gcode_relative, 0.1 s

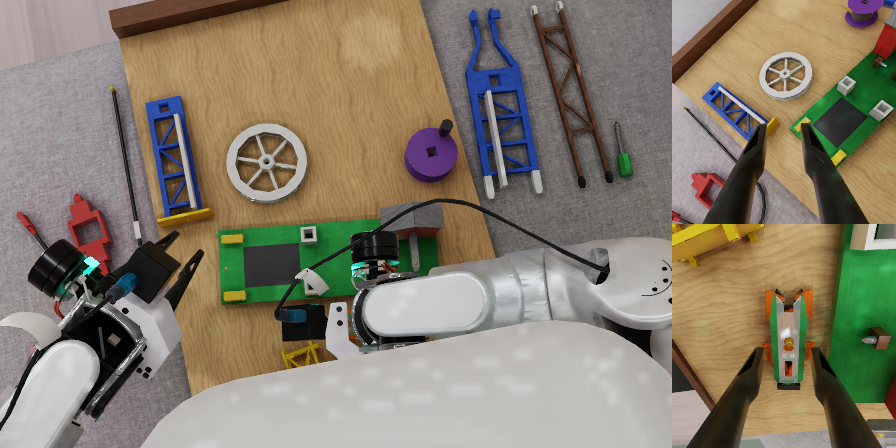R 201 -37 45, 0 -1 -100, 99 -14 1, 30. L 294 133 138, 61 -50 -61, -73 -66 -18, 22. Camera 163 17 781, 19 -4 -98, -20 -98 0

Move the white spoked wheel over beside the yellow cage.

T1 G91 G1 X0.0 Y-0.2 Z0.8 A0.0 B0.0 C0.0 S29.4
T2 G91 G1 X1.6 Y-2.1 Z-1.3 A0.1 B-0.2 C-0.3 S21.6
